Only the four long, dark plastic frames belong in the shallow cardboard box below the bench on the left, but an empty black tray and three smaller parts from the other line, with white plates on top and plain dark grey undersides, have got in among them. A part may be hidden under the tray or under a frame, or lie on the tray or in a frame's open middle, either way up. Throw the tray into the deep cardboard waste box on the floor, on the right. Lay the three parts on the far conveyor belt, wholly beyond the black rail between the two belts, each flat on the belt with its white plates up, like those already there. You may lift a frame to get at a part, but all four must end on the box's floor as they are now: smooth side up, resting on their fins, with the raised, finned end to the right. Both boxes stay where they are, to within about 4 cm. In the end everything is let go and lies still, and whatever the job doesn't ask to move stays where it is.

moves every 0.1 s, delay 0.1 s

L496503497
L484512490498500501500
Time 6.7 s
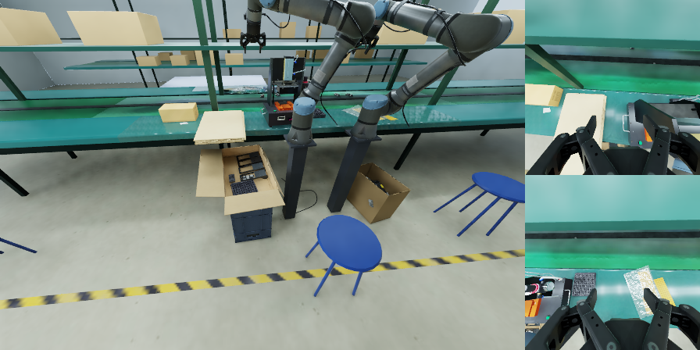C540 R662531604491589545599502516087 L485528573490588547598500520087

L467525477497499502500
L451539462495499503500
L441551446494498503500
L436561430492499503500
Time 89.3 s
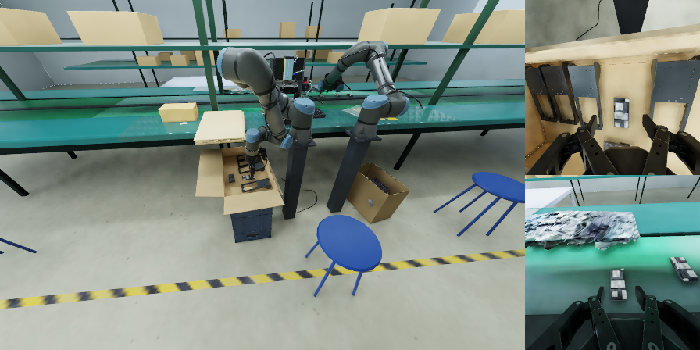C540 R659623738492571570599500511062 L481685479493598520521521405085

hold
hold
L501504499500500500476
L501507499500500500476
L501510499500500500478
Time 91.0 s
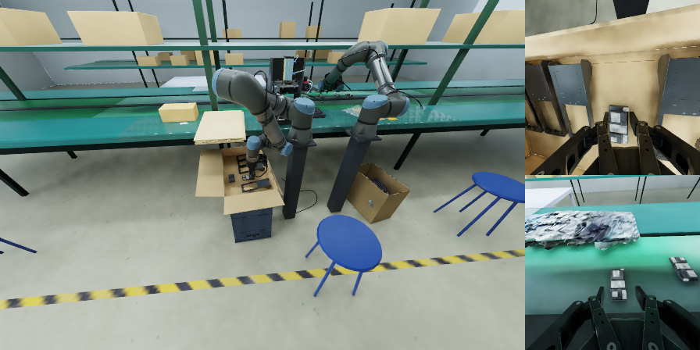C540 R659623738492571570599500511062 L481696479493598520521521405039

L500500500500500500463
L500500500500500500463
L500500500500501500464
hold
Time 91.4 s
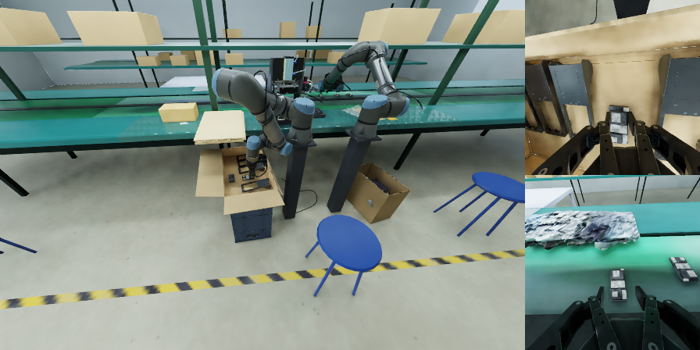C540 R659623738492571570599500511062 L481696479493598520521521405036

L500494500
L499488500
L500483500
L500484500
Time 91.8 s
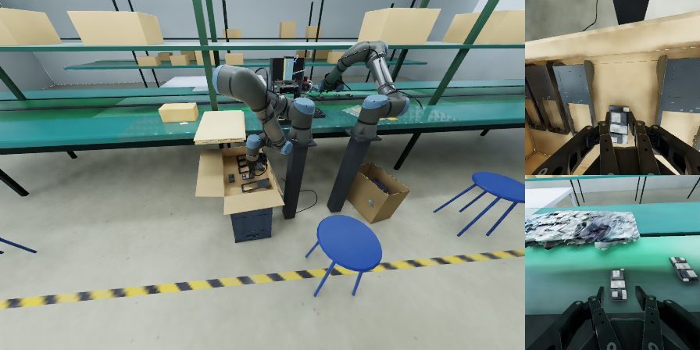C540 R659623738492571570599500511062 L481694479493598520521521404036

L500484500
L500484500
L500489500
L500495500
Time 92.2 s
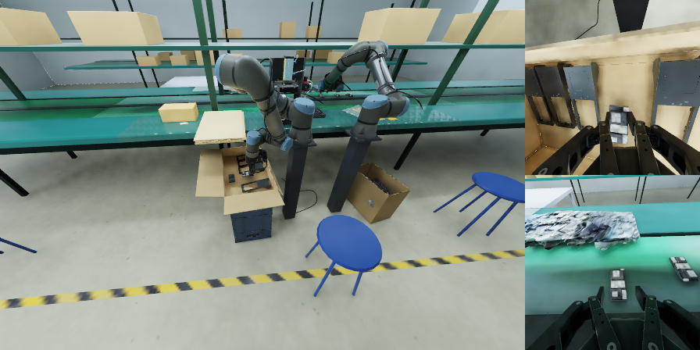C540 R659623738492571570599500511062 L481688479493598520520521404036

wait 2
R497498497500498500500
R486492487499494500500
R471484472498488500500
R455475454497482500500
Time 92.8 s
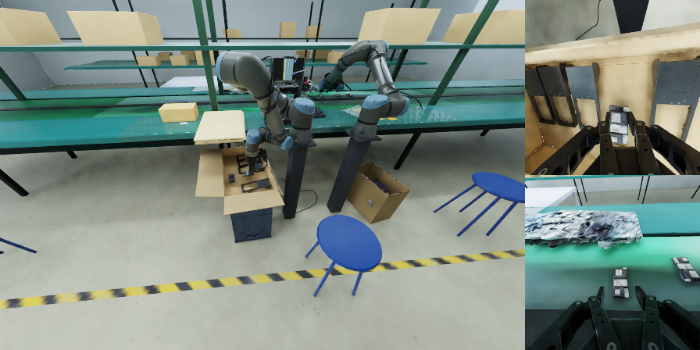C540 R656621735489572569599500516062 L481687479493598520521521404036

R445469436497477500500
R438464418497472501500
R436462402497469502500
R437462387497466503500
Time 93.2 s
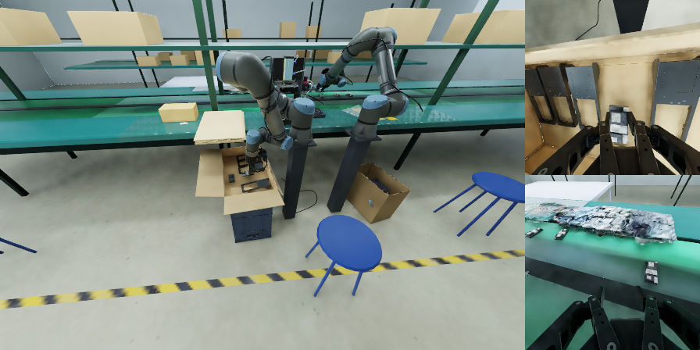C540 R636610710469574559589502545062 L481687479493598520520521404036

R441464374498465503500
R448467364499465505500
R457471359500466506500
R466476358501467508500
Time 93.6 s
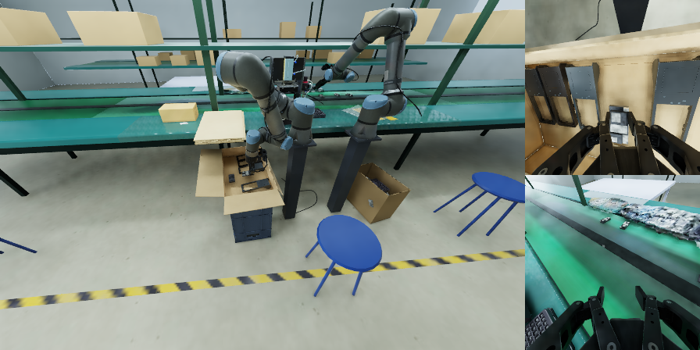C540 R615597663443573538561507579062 L481687479493598520520521404036

R476482364502469508500
R485487375502473508500
R492491390501477508500
R496495409501481507500
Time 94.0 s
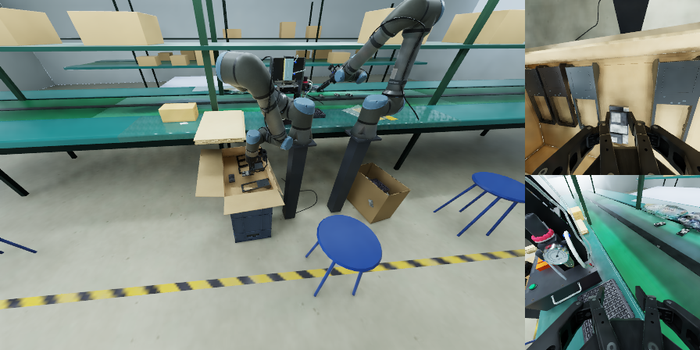C540 R606591614426566514526510596062 L481687479493598520520521404036

R499498432501486506500
R501499458501491503500
R501499482500496502500
R500500496
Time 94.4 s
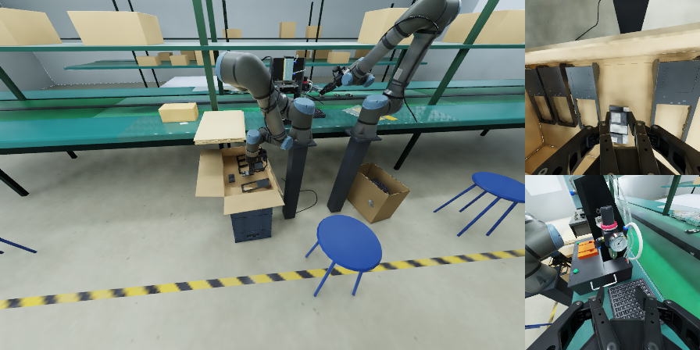C540 R606589591420561502509510599062 L481687479493598520520521404036

hold
hold
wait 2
R497494503501500499500
R487477510504498499500
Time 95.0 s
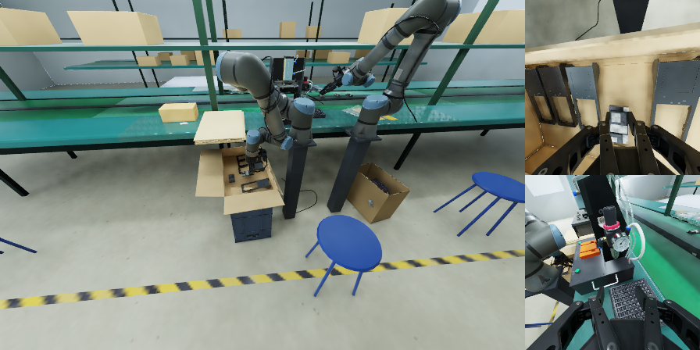C540 R606589591420560501509510599062 L481687479493598520520521404036

R473449518508496499500
R461419520512494500500
R456392513515494501500
R457370500517493502500
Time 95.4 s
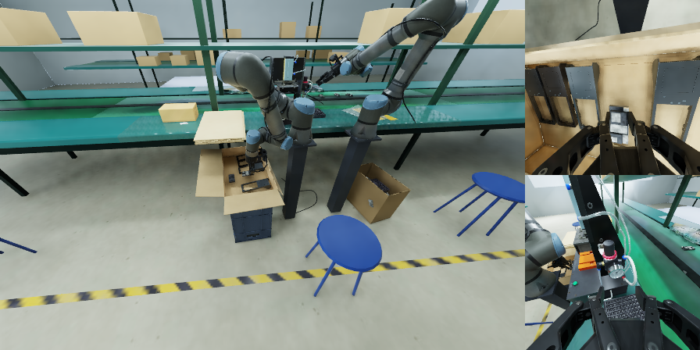C540 R596569596421561503504499600062 L481687479493598520520521404036

R466358483517493503500
R479354467516493503500
R494363456515494504500
R507380453513496505500
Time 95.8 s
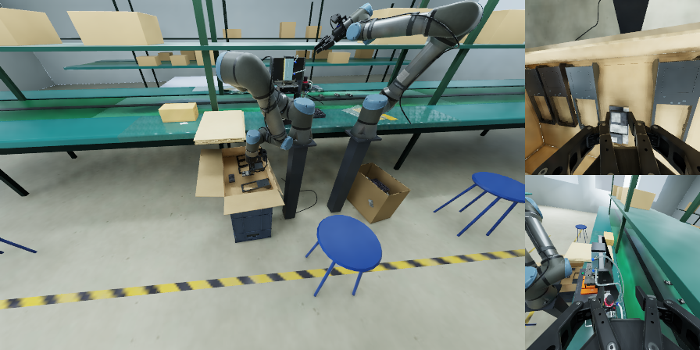C540 R584517589418557509495478598062 L481687479493598520520521404036

R514409458510497505500
R513443471506498503500
R507476486
R502494497
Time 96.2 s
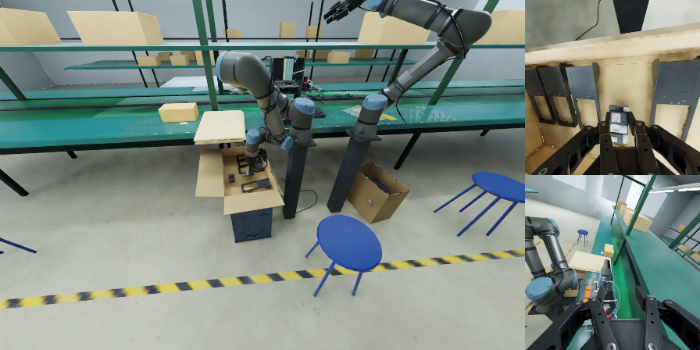C540 R588487576415551512493467594062 L481687479493598520520521404036

hold
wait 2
L498500498
L493498493499502501490
L485495484497505501490
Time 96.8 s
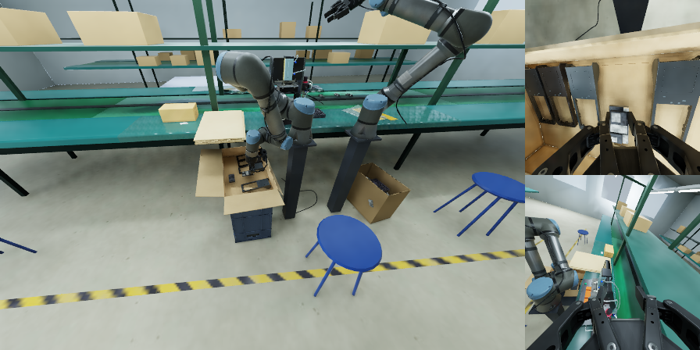C540 R588486576415551512493467594062 L480687479493598520520521404036

L476490476494508502490
L467484468492510503490
L459476463491512504490
L451465459490514504490
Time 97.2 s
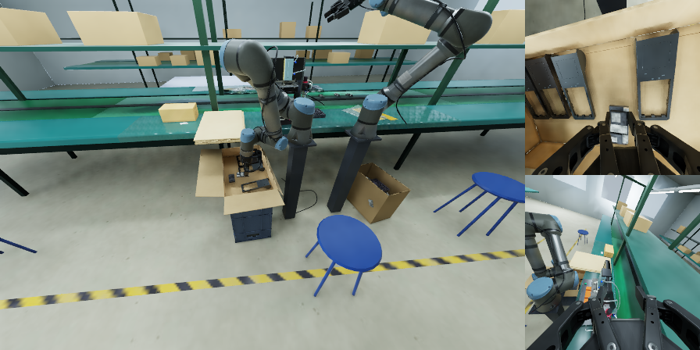C540 R588486576415551512493467594062 L471683470492599514510514402036

L445453457488515504490
L440438458487516504490
L438423461486517504490
L439407467486519504490
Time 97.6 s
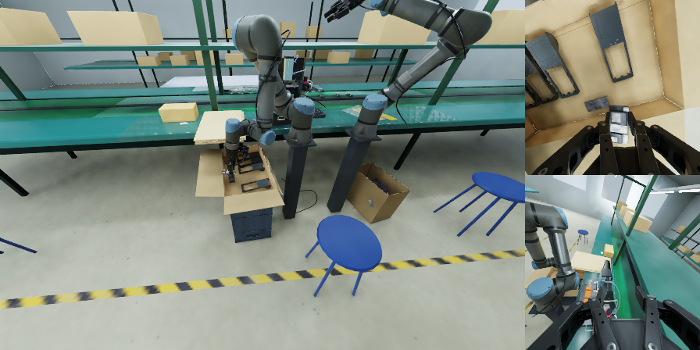C540 R588486576415551512493467594062 L451664454488599501490499401036

L443393474485519505490
L449379482485519505490
L459369492484518505490
L471362502484517504490
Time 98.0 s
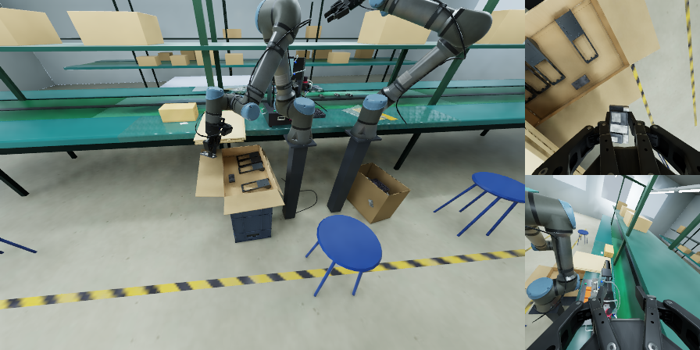C540 R588486576415551512493467594062 L430624445481597485467480408036

L484360512485517504490
L498361519486516504490
L511366525486515504490
L523375529487513504490
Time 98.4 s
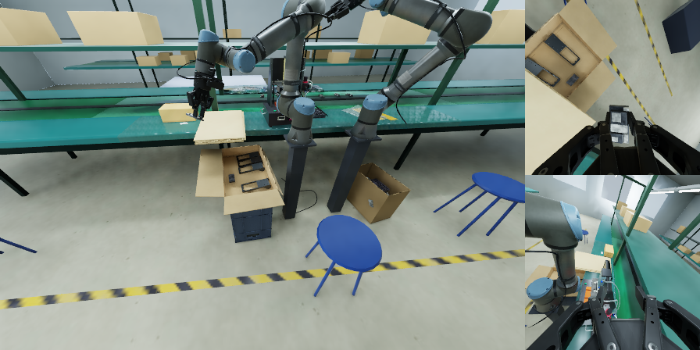C540 R588486576415551512493467594062 L425573450471592472450461423035

L531387530488512503490
L536402529490510503490
L537418527491509503490
L535435523493507502490
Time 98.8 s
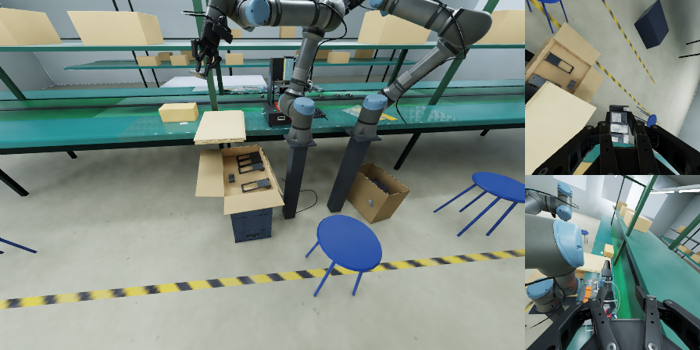C540 R588486576415551512493467594062 L437532460463586464441448437035

L528454517494505501490
L517473510497503501490
L507489504
L502497501
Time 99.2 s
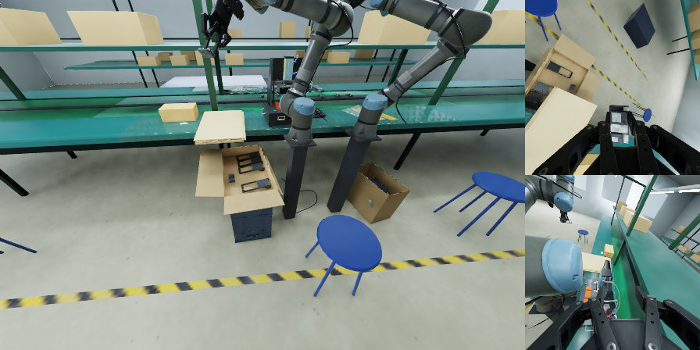C540 R588486576415551512493467594062 L446517466459583461439444445035

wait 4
L499500502
L498498512500503499490
L496497526500507498490
L496495542500512497490
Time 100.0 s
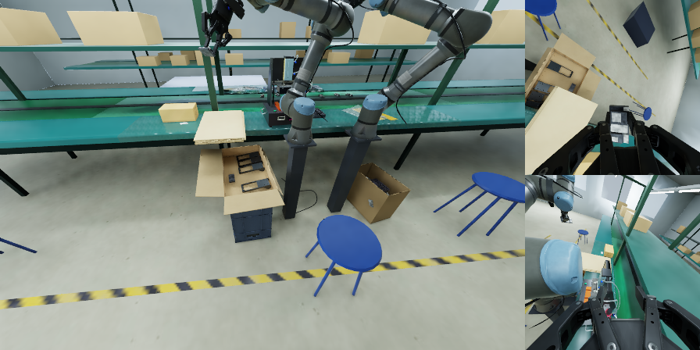C540 R588486576415551512493467594062 L446516469458583462437444446035

L497494556500516496490
L500491569500519495490
L505490580500522494490
L512489588499525494490
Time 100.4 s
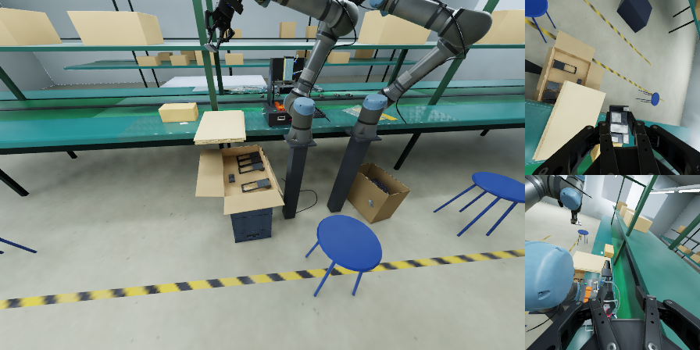C540 R588486576415551512493467594062 L445513490456585471425448460035

L522488594499528493490
L532487598498530493490
L544486600498532493490
L555486599497533493490
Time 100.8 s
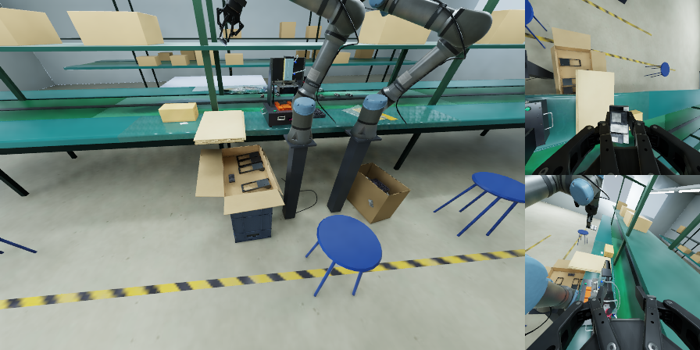C540 R588486576415551512493467594062 L454508525456589486412454491035

L567485594496534492490
L578484587495534492490
L587484578495535493490
L593485567495535494490
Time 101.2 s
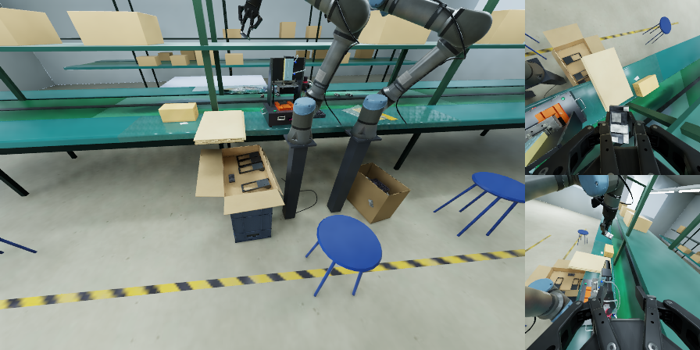C540 R588486576415551512493467594062 L480502559462592500413464532035

L598485555494535495490
L600485542494534495490
L600486530493533496490
L596487519494531496490
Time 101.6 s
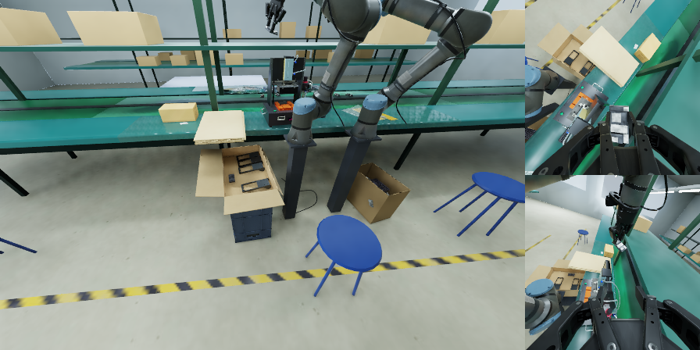C540 R588486576415551512493467594062 L516496578470595508433473569035

L591488509494529497490
L583488500494527497490
L574490494494525498490
L564491490495522499490
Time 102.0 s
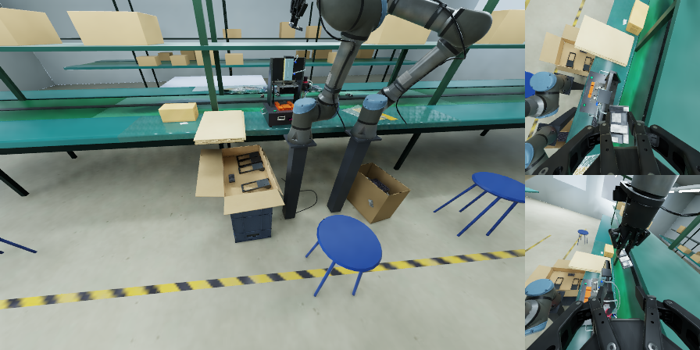C540 R588486576415551512493467594062 L548492581477597510462481591035

L554493488496519499490
L543494488496515499490
L531496490497511500490
L518498494498506500490
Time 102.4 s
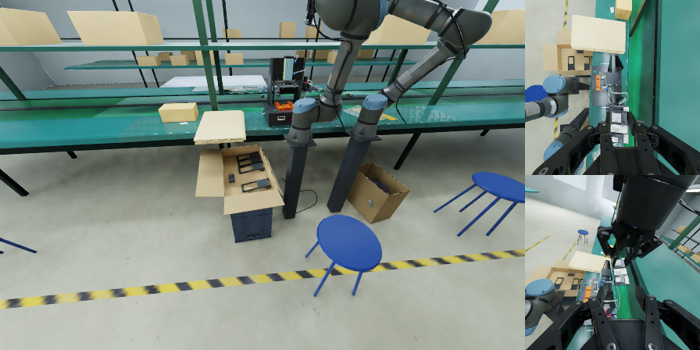C540 R588486576415551512493467594062 L567489577481598510484487598035

L507499498
hold
hold
hold
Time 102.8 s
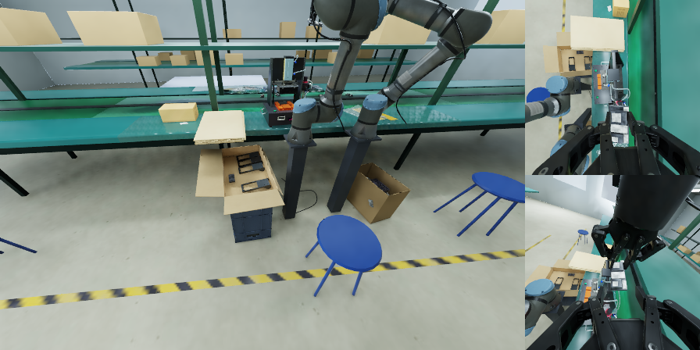C540 R588486576415551512493467594062 L571488576481598510487488598035

hold
R496502500
R492504500
R488506501
R488506501500499500500
R489506501
R489506501500498500500
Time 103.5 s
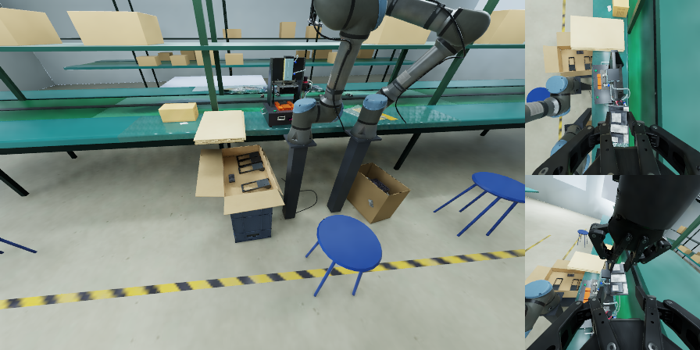C540 R585488576415551511493467594062 L571488576481598510487488598035

R489507501
R488507501
R489506500
R490506501
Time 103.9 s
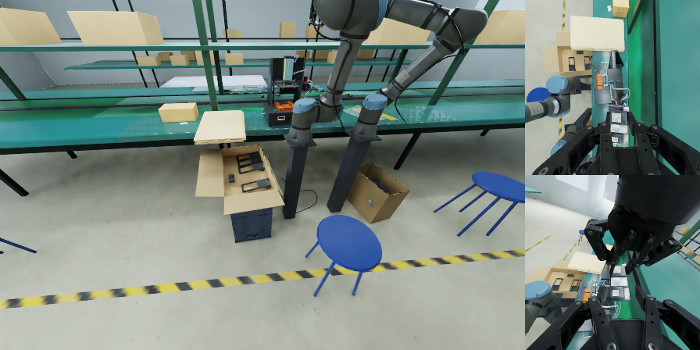C540 R581490577415551510491466594062 L571488576481598510487488598035

R495504501500500499460
R498502500500500499460
R500500500500500500460
R499499499500500500460
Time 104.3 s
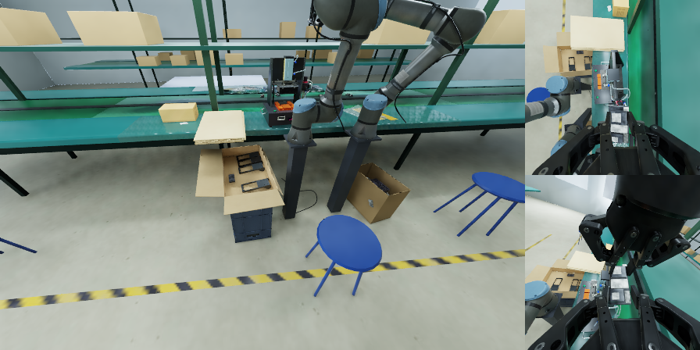C540 R579491577415552510491467594042 L571488576481598510487488598035

R500499500500500500461
R500500500500500500461
R500500500500499501461
hold
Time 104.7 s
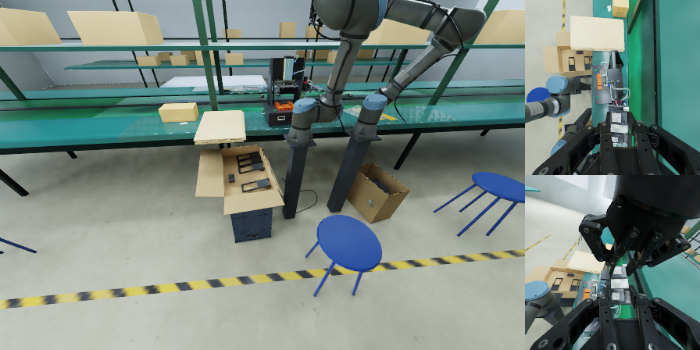C540 R579491577415552510491467594039 L571488576481598510488488598034

L500500500500500500527
L500500500500500500527
L500500500500500500527
L500500500500500500519
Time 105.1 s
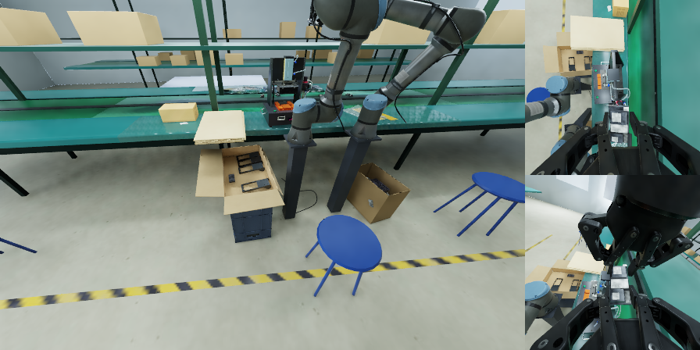C540 R579491577415551510491467594039 L571488576481598510488488598049

L500497499500500500506
L500494499
L501491499
L501492500
